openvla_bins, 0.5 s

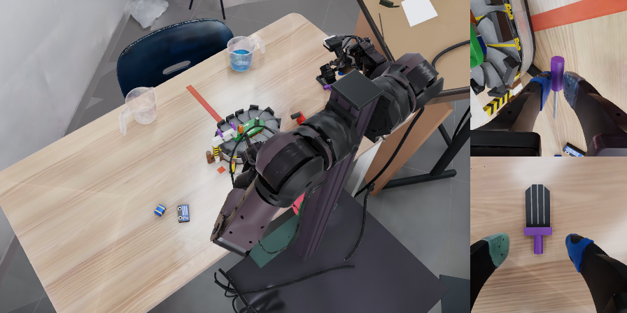R 312 -259 1406, -19 17 97, 87 -42 24, 54. L 52 32 1206, -4 16 99, 35 93 -14, 11. Camera 1105, 0 -53 -85

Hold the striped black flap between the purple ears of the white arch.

128 128 128 128 128 128 146 167 132 139 80 132 101 0
